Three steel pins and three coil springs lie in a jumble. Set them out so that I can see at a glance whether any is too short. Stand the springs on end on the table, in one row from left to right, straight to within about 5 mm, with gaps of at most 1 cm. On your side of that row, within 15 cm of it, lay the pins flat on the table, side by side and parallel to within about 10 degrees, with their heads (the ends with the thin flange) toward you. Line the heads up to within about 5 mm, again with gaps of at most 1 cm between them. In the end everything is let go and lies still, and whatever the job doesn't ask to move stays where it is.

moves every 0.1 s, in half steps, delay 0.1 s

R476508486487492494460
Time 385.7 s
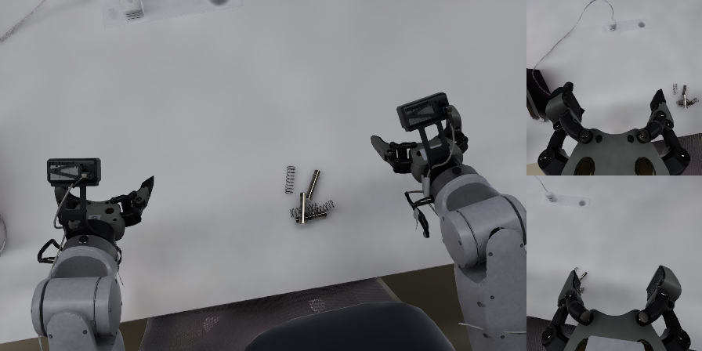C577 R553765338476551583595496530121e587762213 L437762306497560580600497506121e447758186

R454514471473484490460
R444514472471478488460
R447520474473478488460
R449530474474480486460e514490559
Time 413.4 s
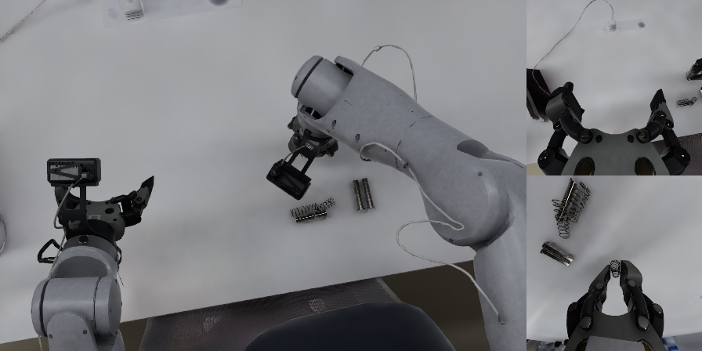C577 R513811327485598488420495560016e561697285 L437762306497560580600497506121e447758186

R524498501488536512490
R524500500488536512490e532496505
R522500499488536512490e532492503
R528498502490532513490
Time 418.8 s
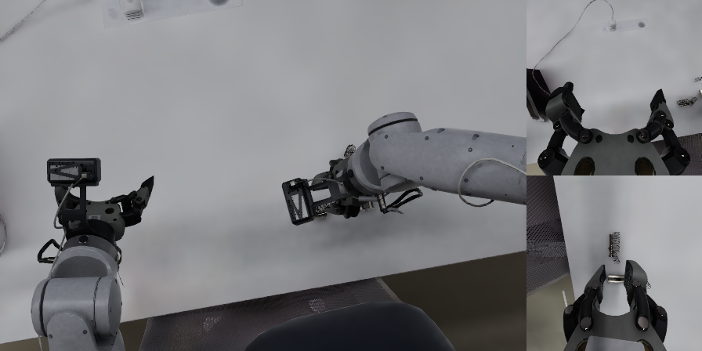C577 R517800304462592494474496596033e596685283 L437762306497560580600497506121e447758186

R484514484507484483495
R490518488509484477495
R490514488507488483500
R493514491507486483500
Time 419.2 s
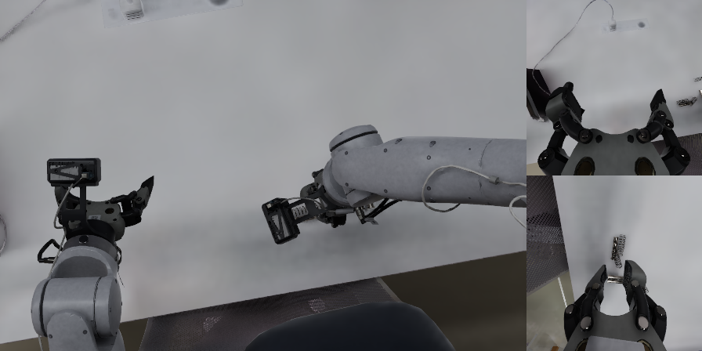C577 R514804301476597495463495593029e586685285 L437762306497560580600497506121e447758186

R500516498509484477500
R497512495507486483500
R497510495509484481500e461508502
R502514498514482476500e451510501
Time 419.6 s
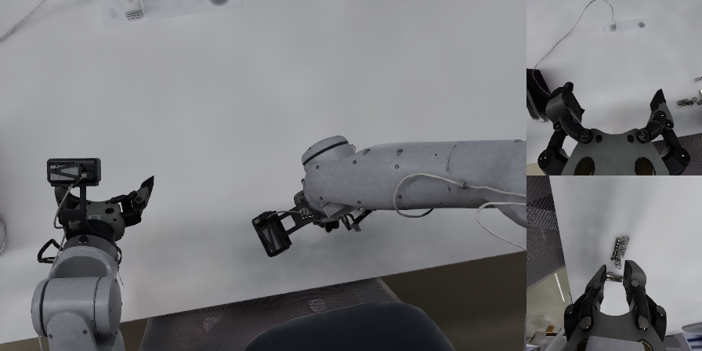C577 R515807300489599500454495588029e576685286 L437762306497560580600497506121e447758186

R495514495516480474500
R498514500516478474500
R498508498508486485500
R498504498503496496500
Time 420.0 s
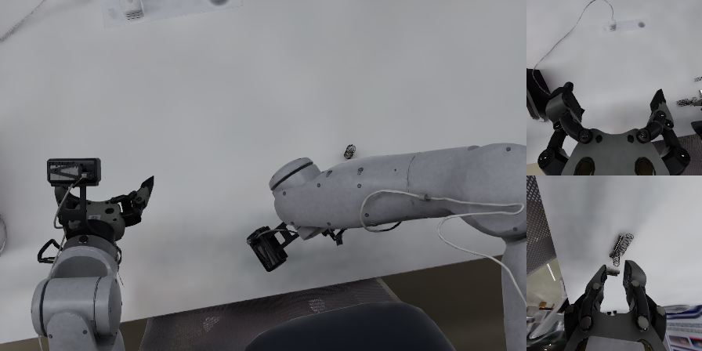C577 R516810300506599509442496581029e567686286 L437762306497560580600497506121e447758186

hold
hold
hold
R504516503
R503530505498498500500
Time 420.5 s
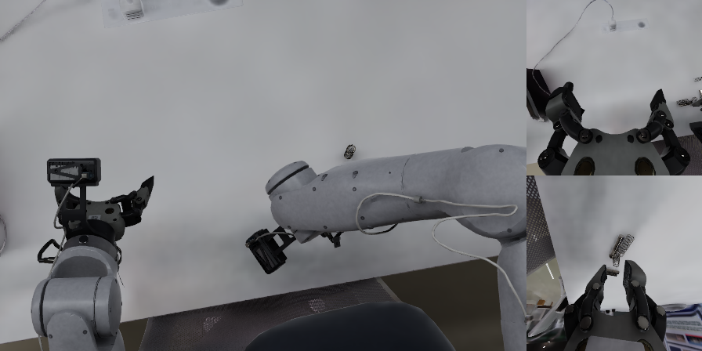C577 R516810300506599510441495581029e565687286 L437762306497560580600497506121e447758186

R504534503
R504530501
R504522501
R502518500
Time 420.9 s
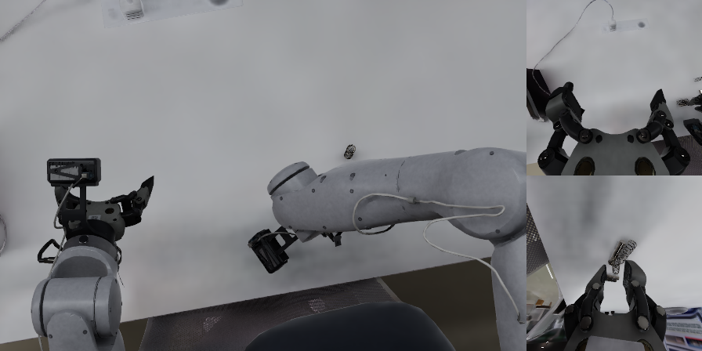C577 R517816301506599509440496580029e564691286 L437762306497560580600497506121e447758186

R500512502
R500508500
R500504502502500502480
R500502500502500502480
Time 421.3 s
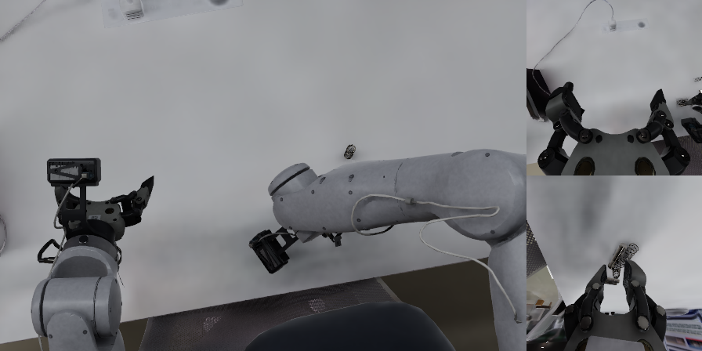C577 R517818301506599510440496580025e564692286 L437762306497560580600497506121e447758186

R502500498500500500488
R502500500498500500494
R502500500498500500494
R500500502500500500494
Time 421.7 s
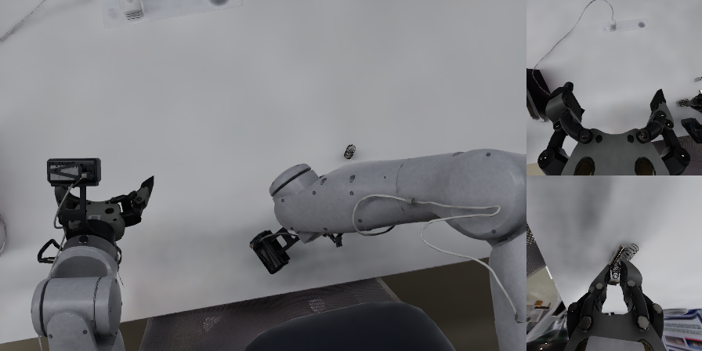C577 R517818301506599509440496580016e564692286 L437762306497560580600497506121e447758186

R500474500
R500448500
R497458504
R497484504e512498502
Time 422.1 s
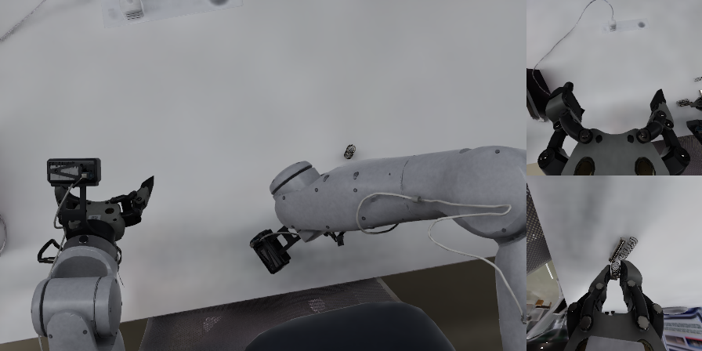C577 R517813301506599509440496580016e566689286 L437762306497560580600497506121e447758186

Re508508501
hold
hold
hold
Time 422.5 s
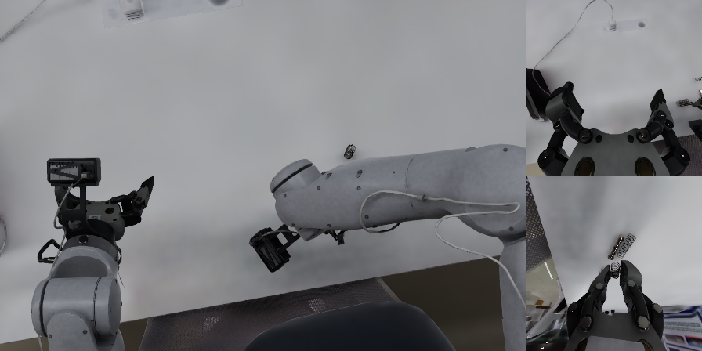C577 R517812301506599510440496580016e568688286 L437762306497560580600497506121e447758186

R508492511492508511490
R517484521487518522490
R531482535486524526490
R532486533486522526490
R534490533486524526490
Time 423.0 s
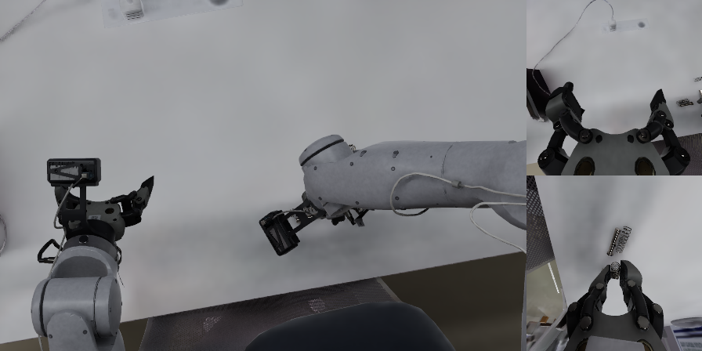C577 R519809304491600500450496586015e579688286 L437762306497560580600497506121e447758186

R533492535488524529490
R533494535490522529490
R536496532488522529490
R534498533490524529490e570530478
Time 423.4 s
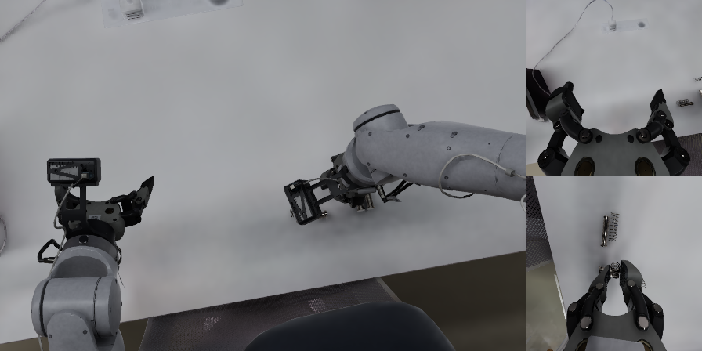C577 R523806310470595493464495593015e593689284 L437762306497560580600497506121e447758186

R535500535492524527490e564532475
R534502531492524529490
R534502533494524529490
R536504533494522529490
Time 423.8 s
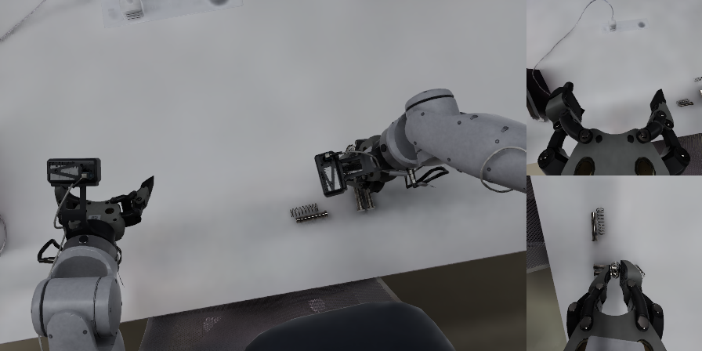C577 R528805317449586494480495598015e605695279 L437762306497560580600497506121e447758186

R534504531496522530490
R534508533496522530490
R534510533498522530490
R530512533500522528490
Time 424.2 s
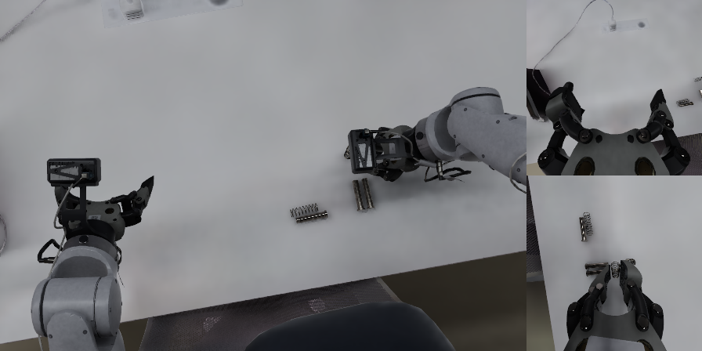C577 R533803324430571500496495600015e611701275 L437762306497560580600497506121e447758186

R522514528500522528490
R514512516500514516490
R511514510500514516490
R504508517502518527490
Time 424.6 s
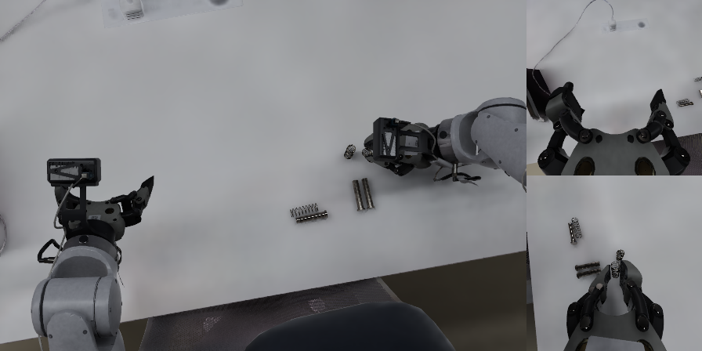C577 R536804330419558510509496599015e613708273 L437762306497560580600497506121e447758186

R506516511502520529490
R503516508504522529490
R495514503504522529490
R494516501504520529490
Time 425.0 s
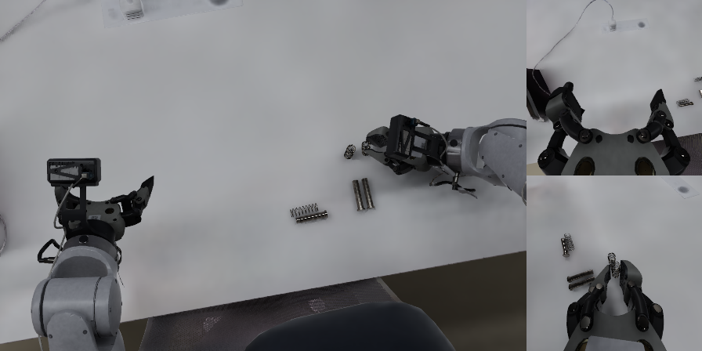C577 R536803334411539524525496597015e613715270 L437762306497560580600497506121e447758186

R494518499504510517490
R494522497
R496510501
R498504502
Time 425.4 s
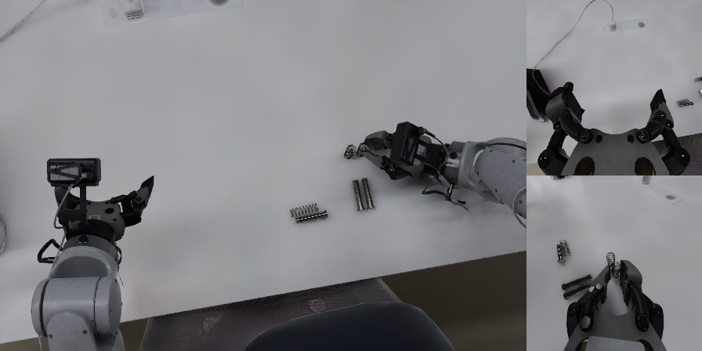C577 R535805334410530531531497595015e610721269 L437762306497560580600497506121e447758186

hold
R498500500500500500514
R498500500500500500510
R500500500500500500507
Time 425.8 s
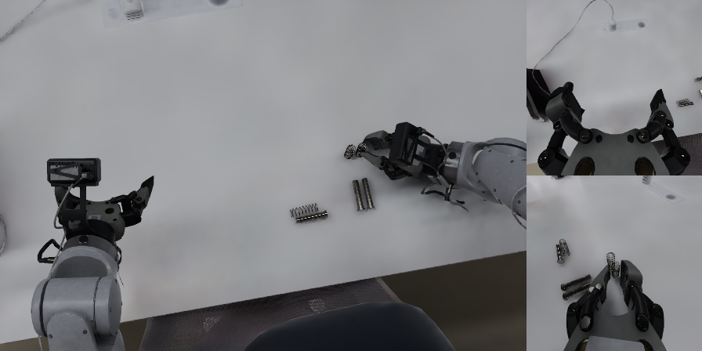C577 R535806334409529531531497595021e610722269 L437762306497560580600497506121e447758186

hold
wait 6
R523490493
R546482487
R530464486496496485500
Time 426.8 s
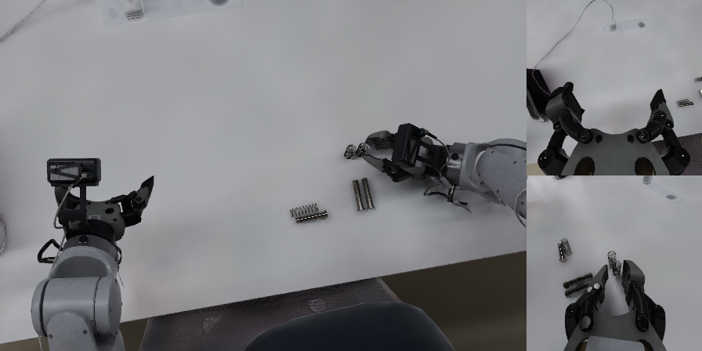C577 R538805333409530530531497595024e612720268 L437762306497560580600497506121e447758186

R500450484492492471500
R466438483494488471510
R457450476494488471510
R448466468494488469507
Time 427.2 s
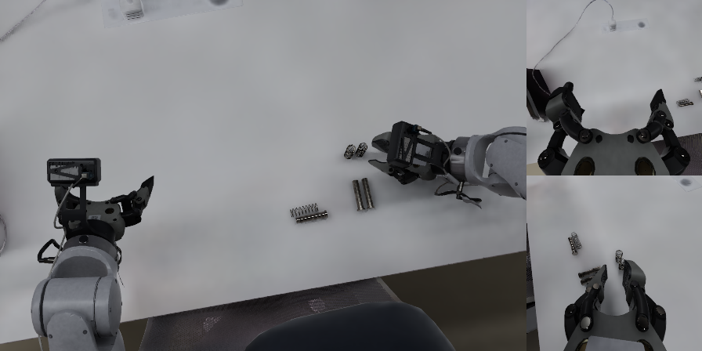C577 R537800328416550523524497597030e620708267 L437762306497560580600497506121e447758186

R444470468496488469500e501470506
R442478465496486469500e490480515
R440482467496486469500
R438490467497486467500
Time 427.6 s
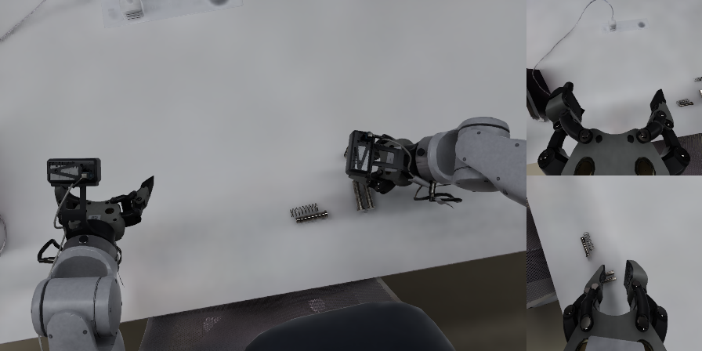C577 R528798321430570514516496599034e619701269 L437762306497560580600497506121e447758186

R434492466499486467500
R436498464499484467500
R437502462499484467500
R438510465499484467500e420502539
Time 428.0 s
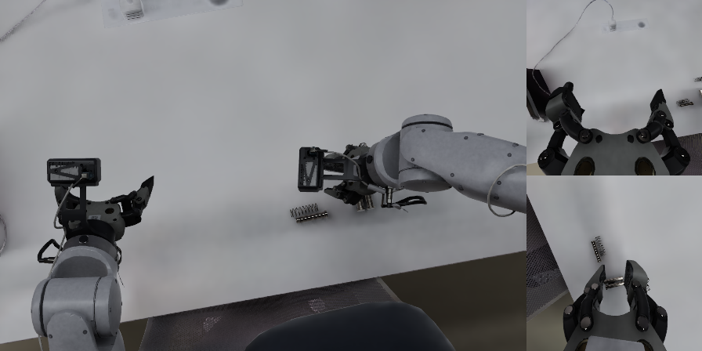C577 R517800314449586507506495600034e609698277 L437762306497560580600497506121e447758186

R439514463499484465500e412508536
R459510476501492482500
R465514479501490482500
R474522482502490474500
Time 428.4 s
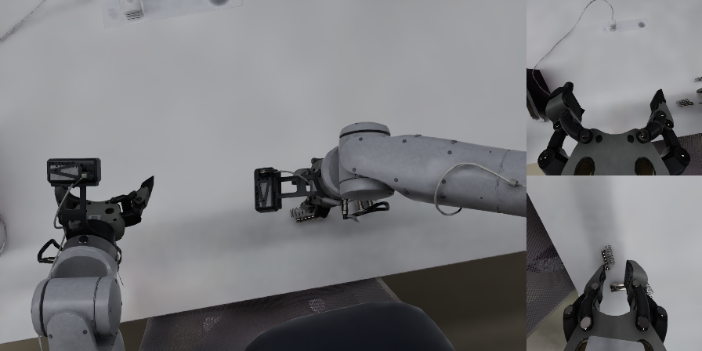C577 R509803308467594504497495600034e594698283 L437762306497560580600497506121e447758186

R470516482501490480500
R480518485501490478494
R487520490502490472494
R485516490501492480500
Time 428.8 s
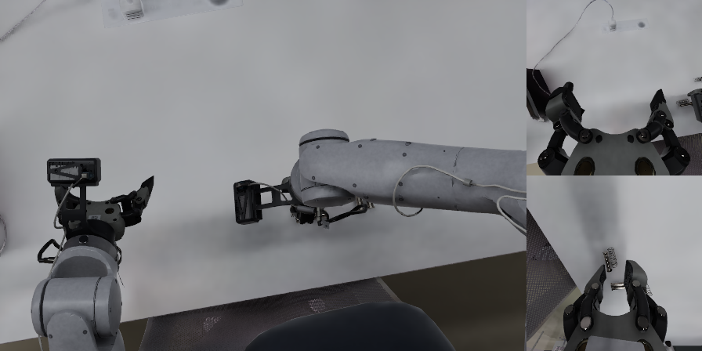C577 R506808306484599503490495599031e582699286 L437762306497560580600497506121e447758186

R489514492503492478500
R499516494504490472500
R491510493503490480500
R495510495503490478500
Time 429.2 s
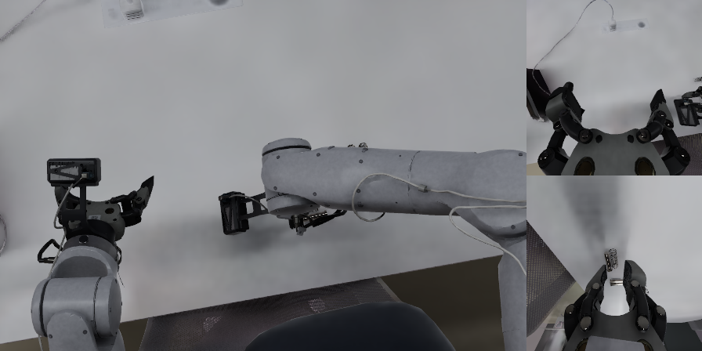C577 R506811305501600505483495599029e569701286 L437762306497560580600497506121e447758186

R500512498505490468500e431520488
R497514495507488465500
R495516493507486467500
R495510495503492482500
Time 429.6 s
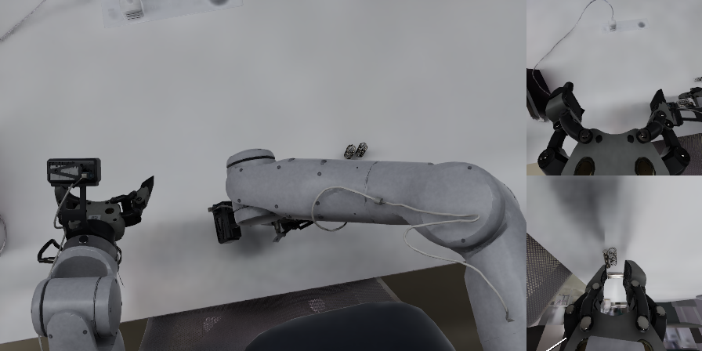C577 R508814305522597510475496597029e557704283 L437762306497560580600497506121e447758186

R495504495
hold
hold
hold
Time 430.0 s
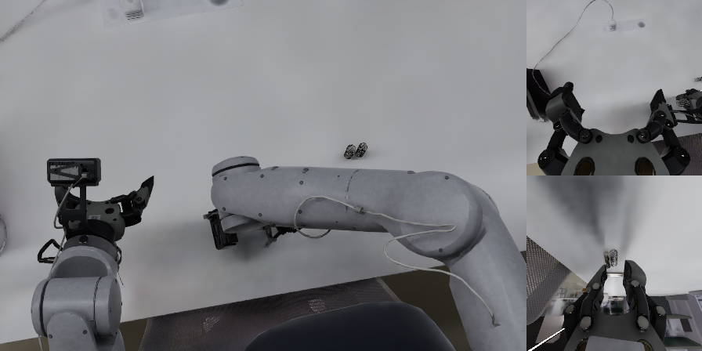C577 R507815304527596511473496596029e552706282 L437762306497560580600497506121e447758186

R504516503
R507532507
R508532503
R506522499
R504514501e490498497
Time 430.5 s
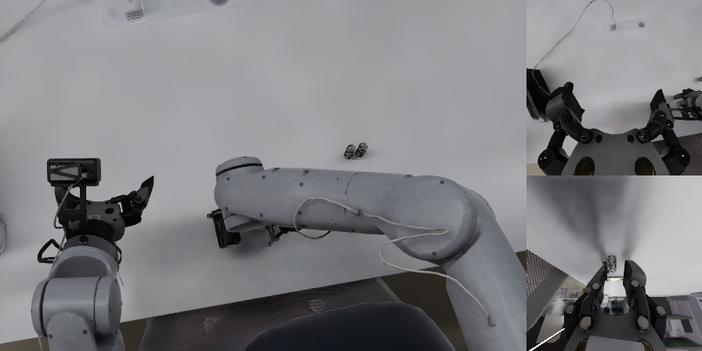C577 R509819305527596511473497596029e551708281 L437762306497560580600497506121e447758186

R504512501e488494498
R503508505
R504510503
R502508498
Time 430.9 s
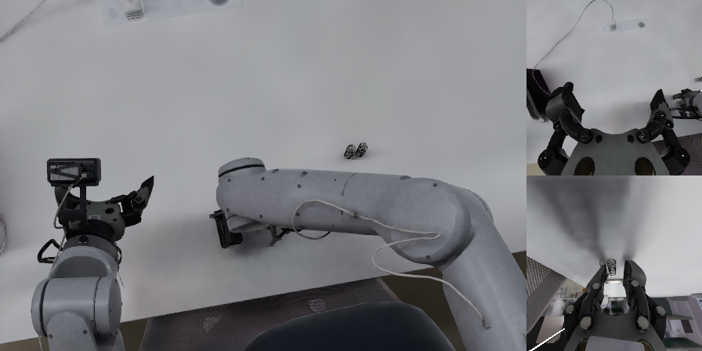C577 R509822305527596511473496596029e550708280 L437762306497560580600497506121e447758186

R502508500
R502506500
R502506500
R500504500502500500480
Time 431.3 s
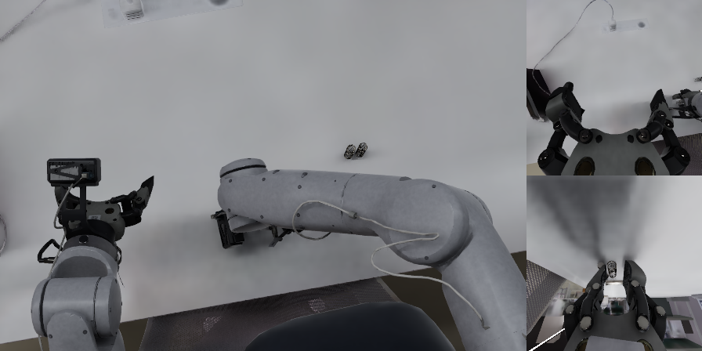C577 R510823305527596511473497596029e550709280 L437762306497560580600497506121e447758186

R500502500502500500480
R498500498500500500489
R500500500500500500493
R500500500500500500493
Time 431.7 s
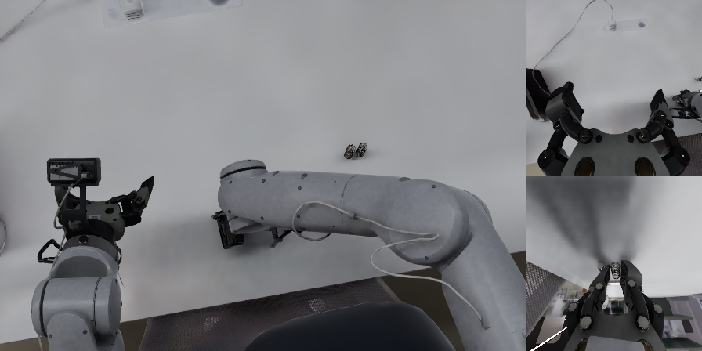C577 R510823305527596511473496596016e550709280 L437762306497560580600497506121e447758186

R500500500500500500493
R500474500
R500448500
R497460506
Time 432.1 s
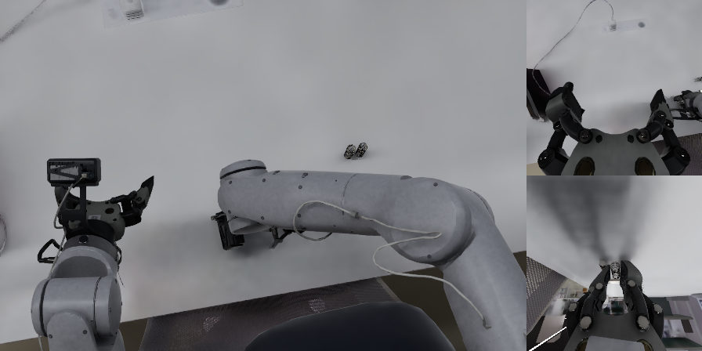C577 R510820305527596511473496596016e550708281 L437762306497560580600497506121e447758186

R499484506
hold
hold
hold
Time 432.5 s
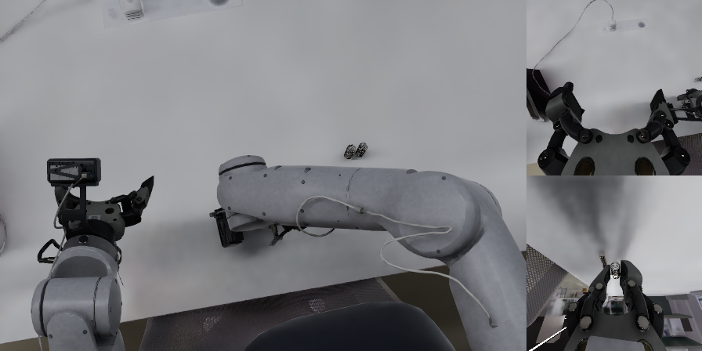C577 R510817305527596511473496596016e553704282 L437762306497560580600497506121e447758186

R513484508496506514490
R526470516494510529490
R542466532495514534490
R548470533495514534490
R550478532495514536490
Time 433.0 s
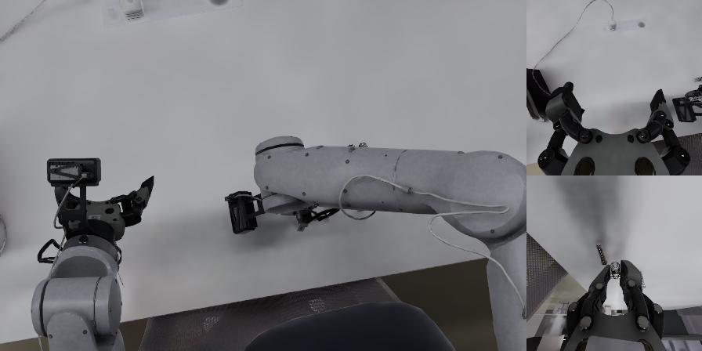C577 R513812308508599506480495598016e568698286 L437762306497560580600497506121e447758186

R552480532495514536490
R554484530495514534490
R552486532497514534490
R552490532497514536490e604514469
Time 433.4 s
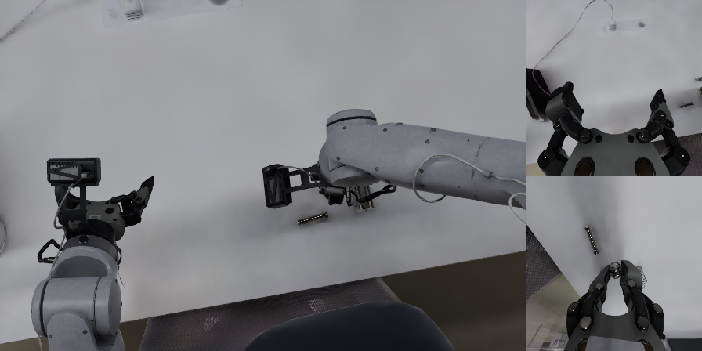C577 R521807314483598503490495599016e590695284 L437762306497560580600497506121e447758186

R552492532497514536490e596520464
R554496530499516534490
R554498530499514534490
R554502532499514534490
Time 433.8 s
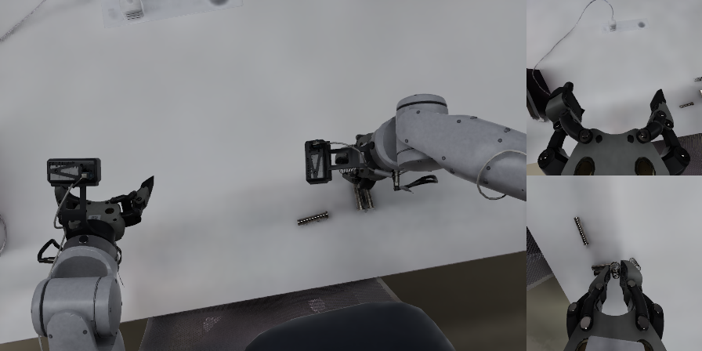C577 R528804321458591504499495600016e607698278 L437762306497560580600497506121e447758186

R556506534501516535490
R552510534501514535490
R548514531502514531490
R534514519502510516490
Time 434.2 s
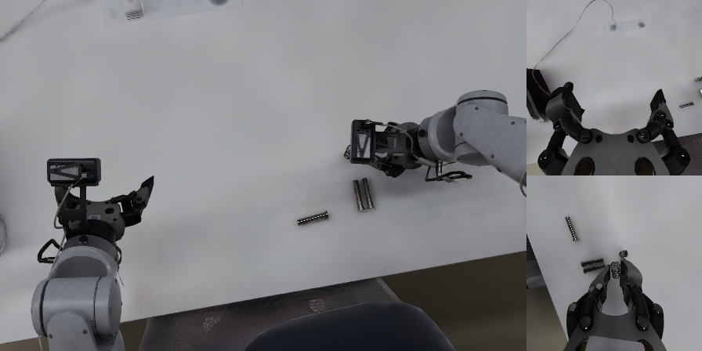C577 R537802328436576510509495599016e616702272 L437762306497560580600497506121e447758186

R522516513501508520490
R512514516502510531490
R519520509500508516490
R512518504501508518490
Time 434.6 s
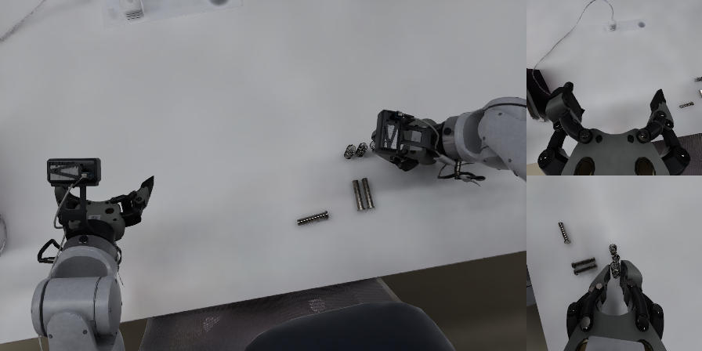C577 R540804332425564516517496598016e618708269 L437762306497560580600497506121e447758186

R501510510506510531490
R503522505506512531490
R502524500506512531490
R498520498507512533490e482560485
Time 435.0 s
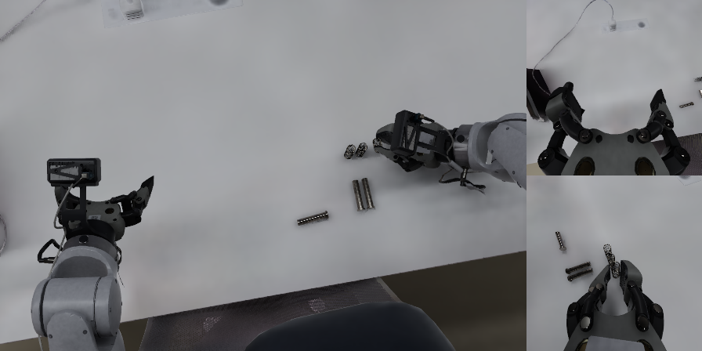C577 R541803335414546524525496597016e616715268 L437762306497560580600497506121e447758186

R496520497508512531490
R495522495501506518490
R493524495
R494512501
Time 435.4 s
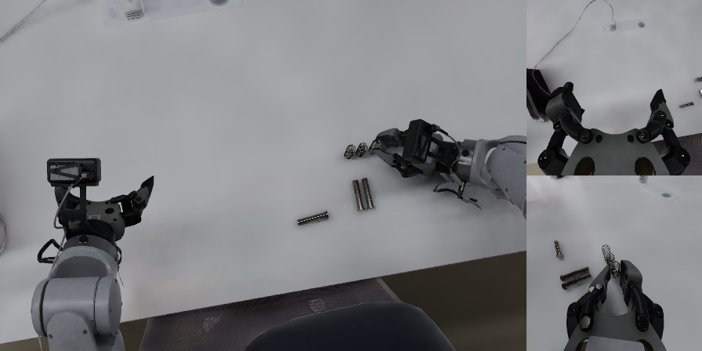C577 R541805336410529531532497595016e612724266 L437762306497560580600497506121e447758186

R496504499
hold
R498502498500500500514
R498502498500500500510
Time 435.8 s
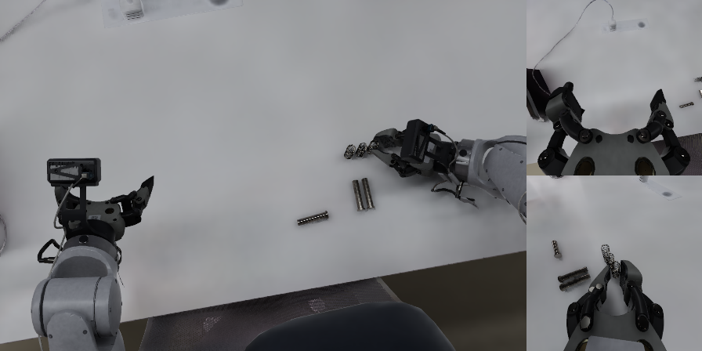C577 R540806336410529531532497595017e611725266 L437762306497560580600497506121e447758186

R498502498500500500507
hold
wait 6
R523490493
R548482487
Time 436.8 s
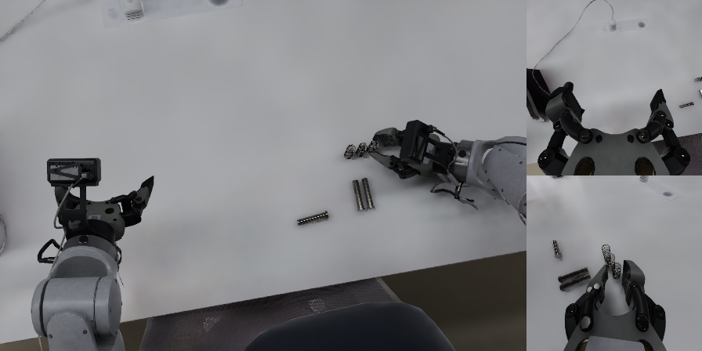C577 R540806335409529531531498595025e612724266 L437762306497560580600497506121e447758186

R529458478498494486500
R494438471494488471500
R462430466496486475500
R455448463497488477500
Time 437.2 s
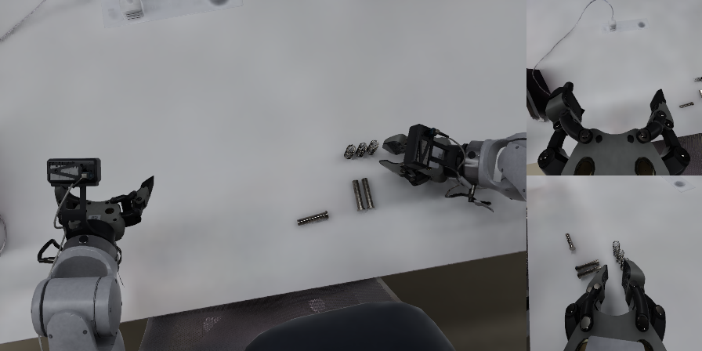C577 R542801329413543524525497597025e622714263 L437762306497560580600497506121e447758186

R463472464496490483500
R459476466498490484500
R455488459498490475500
R455486463497490481500e502494500
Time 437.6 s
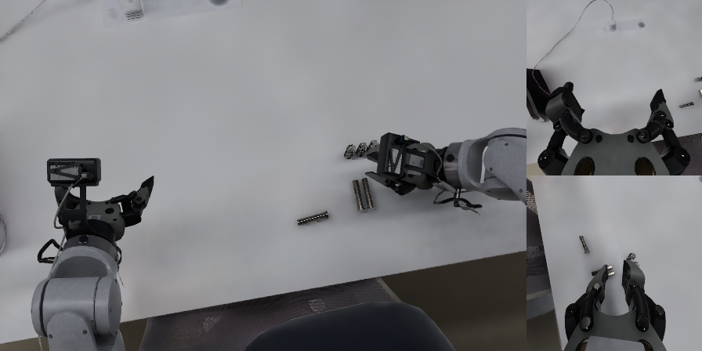C577 R534797321420557517518496598025e625707262 L437762306497560580600497506121e447758186

R455490463499488482500e495500505
R450500456497488477500
R451498461498490484500
R451504464499488482500
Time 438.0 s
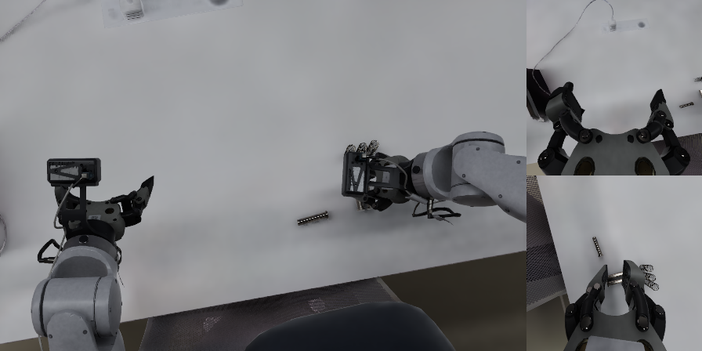C577 R525798312429570510510496599025e624706264 L437762306497560580600497506121e447758186

R453516459498488475500
R455510463499488482500
R462514470501488480500
R471522478501488476500
